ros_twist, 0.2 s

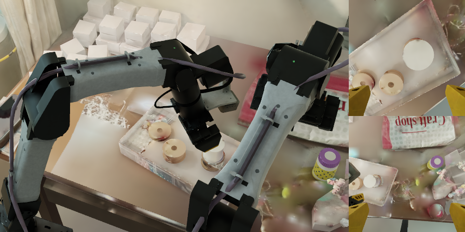R 283 -270 317, 49 2 -87, 0 -100 -2, 94. L 303 -82 153, 18 -17 -97, -73 -68 -1, 86. Camera -385 -273 1052, 60 22 -77, 34 -94 0

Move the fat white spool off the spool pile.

right_twist: {linear: {x: 0.000, y: 0.000, z: 0.000}, angular: {x: 0.00, y: 0.00, z: 0.00}}
right_gripper: {position: 0.094}
left_twist: {linear: {x: 0.001, y: -0.021, z: -0.020}, angular: {x: 0.02, y: 0.02, z: -0.07}}
left_gripper: {position: 0.085}
